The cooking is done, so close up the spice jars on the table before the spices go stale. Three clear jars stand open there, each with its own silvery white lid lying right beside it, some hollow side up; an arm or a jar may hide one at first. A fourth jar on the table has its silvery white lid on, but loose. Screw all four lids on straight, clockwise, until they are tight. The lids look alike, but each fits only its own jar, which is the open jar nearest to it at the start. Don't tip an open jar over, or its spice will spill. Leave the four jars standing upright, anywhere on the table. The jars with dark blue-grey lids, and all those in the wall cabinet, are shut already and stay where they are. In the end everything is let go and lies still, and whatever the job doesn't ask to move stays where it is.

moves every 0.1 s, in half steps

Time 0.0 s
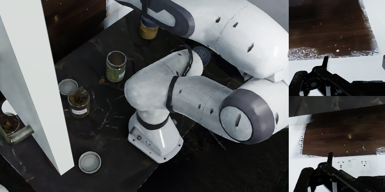C558 R490654441470589536426502432088e576607318 L357655320469589534426499433088e464608215

R490510492498492499500 L508510503498496493500
R480520486497486497500 L512520507497494486500
R464536476495476496500 L522534515495490479500
R457542473495470496500 L527542519494486475500
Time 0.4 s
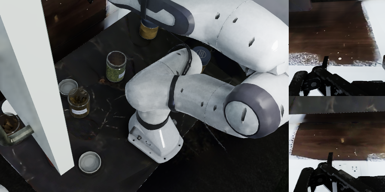C558 R485659437468590530436503423088e578606322 L361661321478593530431506428088e461604218

R454546470494468498500 L532546518493486472500
R456546469495470496500 L528544517494486470500
R457544467496470494500 L529542519494486470500
R457544467496468494500 L529542519493486472500
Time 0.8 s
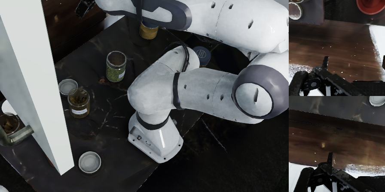C558 R476669430467592519456503410088e581601332 L367671324496597524442517420088e455597224

R457544467496468494500 L530544517493486472500
R457546467496468494500 L528544517494486470500
R457546465498468495500 L527544519494486470500
R457546465498470495500 L529542519494486470500
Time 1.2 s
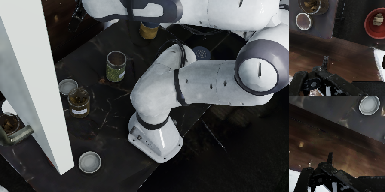C558 R467679422468594509479502402088e579596343 L374681327515597519456524414088e447590231

R459546466498470495500 L531542520496486471500
R457544465498468493500 L530544517496486471500
R457544467498468493500 L528544517493486472500
R457544467498470493500 L527544519493488472500
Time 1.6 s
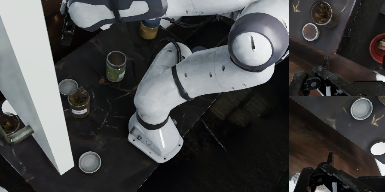C558 R459688415472596501503502400088e573590353 L380691331533593518471528408088e438585239

R457544467498470493500 L528542521494486470500
R457544467498468493500 L529544519494486470500
R457544467500468494500 L527544519496486471500
R456544469500470494500 L527544520496486471500
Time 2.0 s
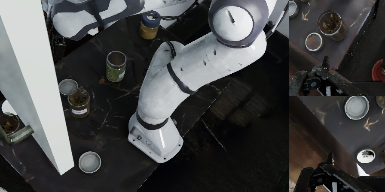C558 R450698407478598495527501404088e561584363 L387700334551584518488528405088e427582251

R456544469500470494500 L527544519496486471500
R456544469500470494500 L528544521493488472500
R456546469502470494500 L528544521495486473500
R457546467502468494500 L527544520496486471500
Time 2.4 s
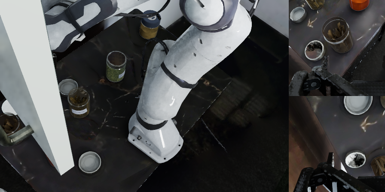C558 R442708400485599493549501413088e545582369 L393710338566572521504524403088e417582264

R457544467502468494500 L527544519496486471500
R456544469504470495500 L527544519494486470500
R456544469504470495500 L527544520496486471500
R457546467505470493500 L527546520496486471500
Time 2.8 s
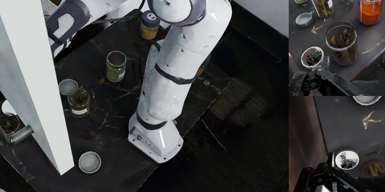C558 R433717393491599493569501427088e529582370 L400719341578557526520517404088e407586280

R456544469505470493500 L525544520495486473500
R454544468504468495500 L525544520495488473500
R457546467504468495500 L523540517496488475500
R456546469506470496500 L522540517496488475500
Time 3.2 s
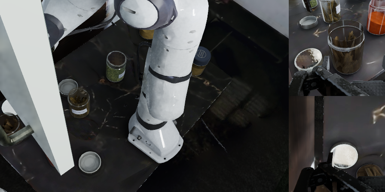C558 R425725387496600494583500444088e515585369 L405727344584544531530509405088e399592294

R460542470505472498500 L520532516497490480500
R466534477505476498500 L514526514497492484500
R474526484503482497500 L509518510498494489500
R484514492503490499500 L504508506500496494500
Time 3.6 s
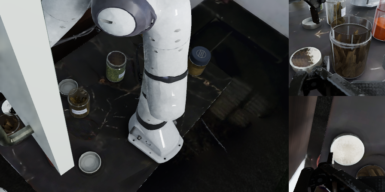C558 R418733381499600498592500460088e503589367 L408733346587534536537502407088e393600302

R488512491503492499500 L502506505500498496500
R488512491503490499500 L504506506500498496500
R485518488503490499500 L505508504500498496500
R488516491502492501500 L503508503501498496500
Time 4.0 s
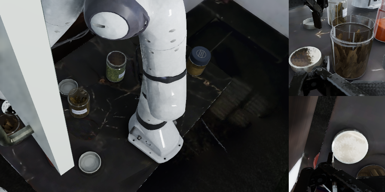C558 R415736379500600499594500466088e500591367 L409734347587532537539501408088e391601304

R491510495502494501500 L501504503501498496500
R495504496
R495506496501496498500
R494508498501496498500 L501502503
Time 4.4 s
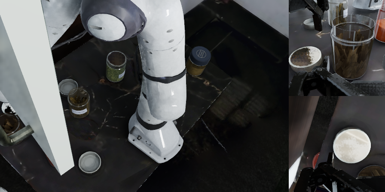C558 R414737378500600500595500469088e499592367 L409735347587530538539500408088e391602304

R495510496
R496512499500498500500
R498508499
R498504499
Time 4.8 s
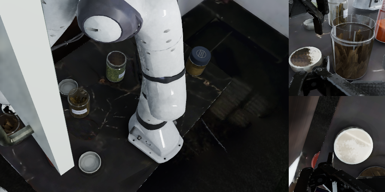C558 R414739378500600500595500470088e497593366 L410735347588530538540500408088e391602304

hold
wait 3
R496514500
R493526502
R493536502
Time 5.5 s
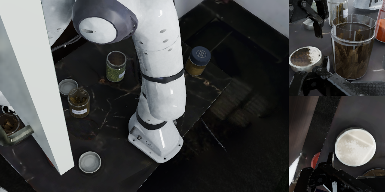C558 R413742378500600500595500470088e494594367 L410735347588530538540500408088e391603305

R496532500
R498524499
R497518501
R499516502
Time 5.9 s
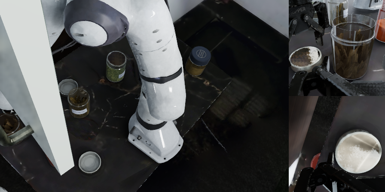C558 R413747378500600500595500470088e490597367 L410735347588530538540500408088e391603305

R498514499
R498514499
R498512499
R499512502
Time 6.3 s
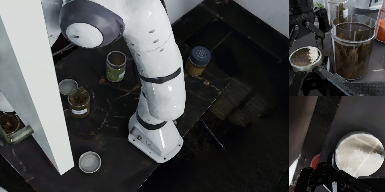C558 R413750378500600500595500470088e488599367 L410735347588530538540500408088e391603305

R500510500
R498504499
hold
hold
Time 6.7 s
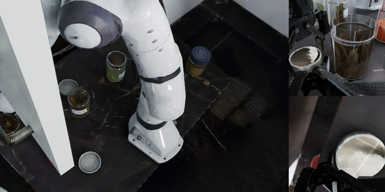C558 R413751378500600500596500470088e488599367 L410735347588530538540500408088e391603305

hold
hold
R500500500500500500460
R500500500500500500460
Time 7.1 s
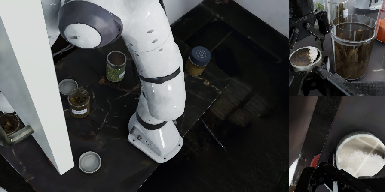C558 R413751378500600500595500470081e488599367 L410735347588530538540500408088e391603305

R500478500500496500460
R500458500500494500460
R503414497501486498460
R506390496503476499460
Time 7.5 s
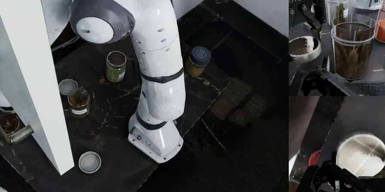C558 R412739377500600500598500479077e496594367 L410735347588530538540500408088e391603305

R509378486502474501490
R512386479500474500490
R515404452501472498490
R517414432501472498490
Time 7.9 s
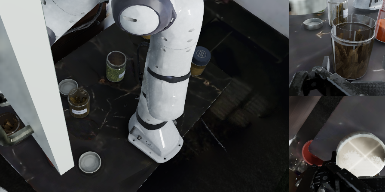C558 R414716370500600500600500500077e512586366 L410735347588530538540500408088e391603305

R518458421500476500490
R517494438500484500490
R512516455500488500490
R504506465500492500490
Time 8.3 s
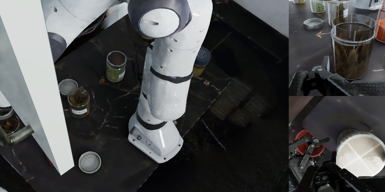C558 R417713357500600500599500512077e517584364 L410735347588530538540500408088e391603305

R505508474500494500490
R506516483500494500490
R504520484501494503490
R501518485501496503490
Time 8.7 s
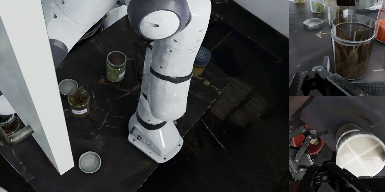C558 R418716354500600500599500516077e516584363 L410735347588530538540500408088e391603305

R502512490500496500490
R500510494
R498512495500496500490
R498514495
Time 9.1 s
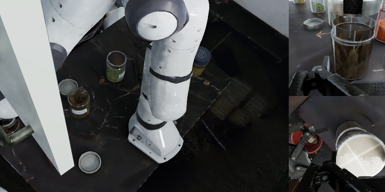C558 R418718352500600500598500519077e515585363 L410735347588530538540500408088e391603305

R500514496
R501508498
hold
hold
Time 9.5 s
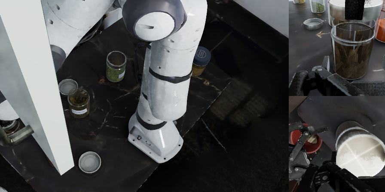C558 R419720351500600500598500519077e514585362 L410735347588530538540500408088e390603305

hold
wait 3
R500514500 L511514506
R498528499 L521528512
R498530499 L536530518
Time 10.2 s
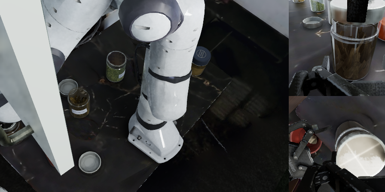C558 R419722351500600500598500519077e512586362 L412738348588530538540500408088e390604306

R496518500 L536520518
R498506499 L531510514
R500506500 L523508508
R500506500 L517506506
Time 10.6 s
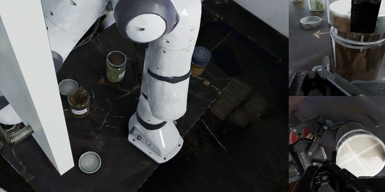C558 R419725351500600500598500519077e510586362 L419741351588530538540500408088e391606309

R500506500 L514506507
L515506506
R498504499 L516506504
R498504499 L513504505
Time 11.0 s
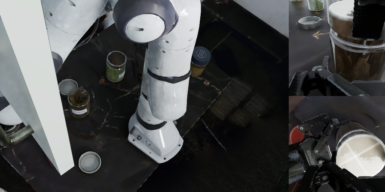C558 R419725351500600500598500519077e510586362 L421742352588530538540500408088e392606310

L511504504
L511504504
L506502500
L502500501
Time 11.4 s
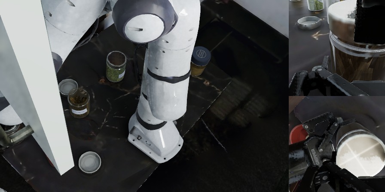C558 R418726351500600500598500519077e510587362 L423743353588530538539500408088e392607311

hold
hold
L500500500498500499460
L500500500498500499460
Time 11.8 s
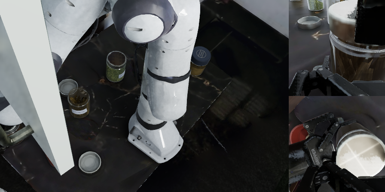C558 R418726351500600500598500519077e509587362 L423743353588530538540500408083e392607311

L500500500500500500460
L500500500500500500460
L500500500500500500460
L500500500500500500460
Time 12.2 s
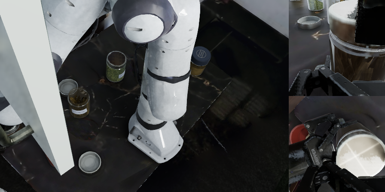C558 R418726351500600500598500519077e509587362 L423743353588530538540500408081e392607311

R500502500
R500506500
R499508502500536500490
R499508502500572500490
R500504500502582501490
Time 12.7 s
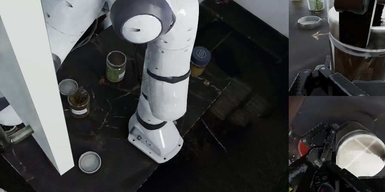C558 R418727351500600500600500492077e509587362 L423743353588530538540500408081e392607311

R502504501502584501490
R502506501500584500490
R502510501500582500490
R503508499500584500490
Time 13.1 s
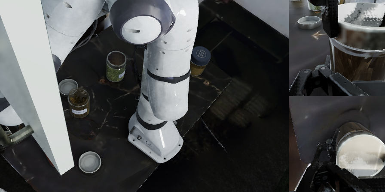C558 R418727351500600500569500427077e508587362 L423743353588530538540500408081e392607311

R503506499500584500490
R503504499500582500490
R503508499500584500490
R500500500500500500490
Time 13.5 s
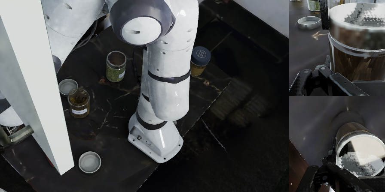C558 R418727351500600500538500408077e508587361 L423743353588530538540500408081e392607311

R500500500500500500490
R500498500
hold
hold
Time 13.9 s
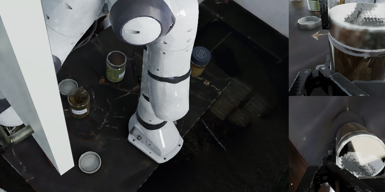C558 R418727351500600500538500407077e508587361 L423743353588530538540500408081e392607311

hold
R500498500500512500490
R501498498500524500490
R501498498500530500490
R501498498500530500490
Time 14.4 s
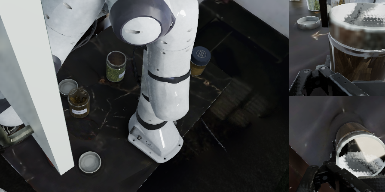C558 R418727351500600500522500402077e508587361 L423743353588530537539500408081e393607311

R501498498500518500490
hold
hold
hold
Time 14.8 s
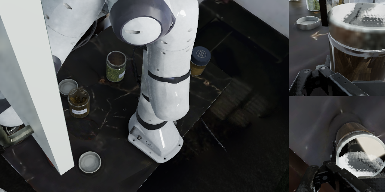C558 R418727351500600500519500402077e509587361 L423743353588530537539500408081e392607311

L497500501500498500514
L497500501500498500507
R502476501500506500490 L481494493500498500507
R505456504500506500490 L466486483
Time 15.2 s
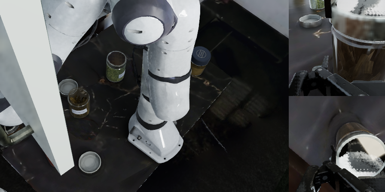C558 R418724351500600500514500401077e511586362 L421743353587531539541500409088e392606310

R510438512500512500490 L460470477
R513436516500516500490 L461460479501504498500
R516436519500518500490 L466458481501506498500
R512456515501512498490 L478470485
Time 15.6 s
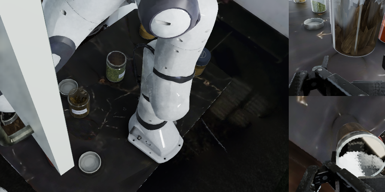C558 R420710354500600500501500400077e523583364 L412736350587530538540500408088e392602304

R525446535501518498490 L503442499501508498500
R537432554500530500490 L524408511500512500500
R547428564502526501490 L531404520499512502500
R548454554503518499490 L530430517499508502500
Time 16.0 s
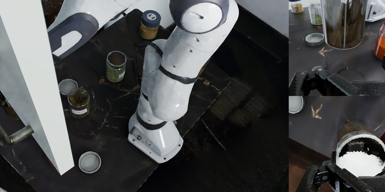C558 R428697364500600500482500402077e537581366 L415720353589530534535500406088e400593296

R529486538501514498490 L526466510501506498500
R528488546500514500490 L533468521500506500500
R537484554500516500490 L538462529500506500500
R547484558502518501490 L546460536500508500500
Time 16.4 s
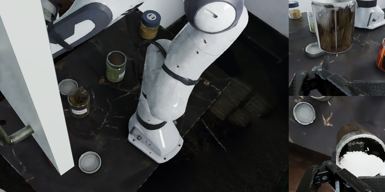C558 R435693373500600499469499405077e545581367 L422712359590530531532500405088e405590293

R544492559502518501490 L546472536500508500500
R542496558502518501490 L546480538500508500500
R544500561500518500490 L547482539500506500500
R544500559500518500490 L549486541500506500500
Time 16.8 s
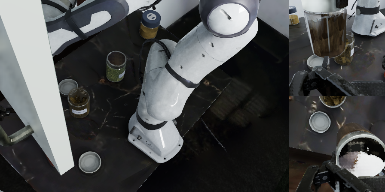C558 R444692385500600499455499411077e554582367 L432708368592530527528500404088e409589293

R542500558503518499490 L547490541500508500500
R541502558503516499490 L549494541500508500500
R542502560500518500490 L548496543500508500500
R543502563500518500490 L549498541500506500500
